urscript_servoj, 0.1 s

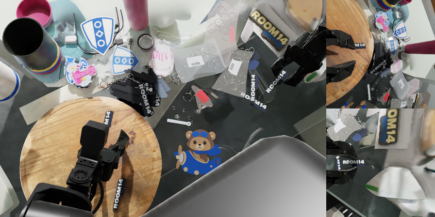R joints 9 -58 22 -80 -152 22 -55, 225 -405 28, -9 24 -97, -94 -34 1, 20. L joints 10 31 -34 -116 11 48 -5, 315 62 63, 44 -43 -79, -71 -71 -1, 32. Camera 158 5 972, 16 -9 -98, -49 -87 0
servoj([0.1498, -1.0150, 0.3861, -1.3877, -2.6461, 0.3919, -0.9563]) # right
rq_move(200) # right
servoj([0.1683, 0.5433, -0.5939, -2.0209, 0.1912, 0.8355, -0.0956]) # left
rq_move(169) # left

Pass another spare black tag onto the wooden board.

servoj([0.1971, -1.0172, 0.3621, -1.5308, -2.6647, 0.2768, -0.9982]) # right
rq_move(220) # right
servoj([0.1056, 0.5304, -0.6848, -2.0330, 0.1590, 0.8717, -0.1311]) # left
rq_move(165) # left
